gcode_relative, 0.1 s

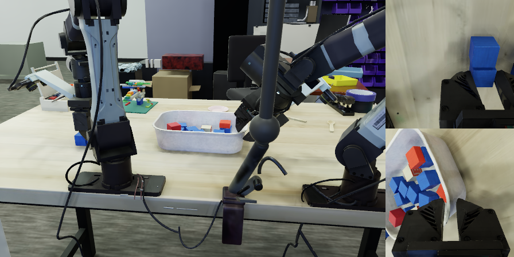R 193 -28 58, 62 32 -72, -40 -66 -64, 17. L 209 395 29, 0 -1 -100, 100 0 0, 29. Camera -547 22 349, 93 10 -36, 11 -99 0

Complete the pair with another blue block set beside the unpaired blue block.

T1 G91 G1 X0.0 Y0.0 Z0.0 A0.0 B0.0 C0.0 S15.8
T2 G91 G1 X0.1 Y0.0 Z0.4 A0.0 B0.0 C0.0 S21.4
